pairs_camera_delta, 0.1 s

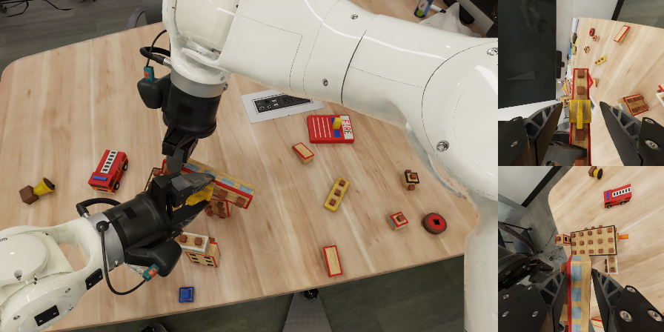R -112 0 524, -30 72 63, 23 -59 78, 32. L -76 42 507, 67 -30 68, -31 72 62, 60. Camera 744, 0 -51 -86

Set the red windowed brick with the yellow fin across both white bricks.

R: position x=+0 y=+0 z=+0 rotation rx=+0.1 ry=+0.0 rz=+0.0 grip=-32 | L: position x=+0 y=-2 z=+1 rotation rx=+0.0 ry=-0.1 rz=+0.0 grip=-42
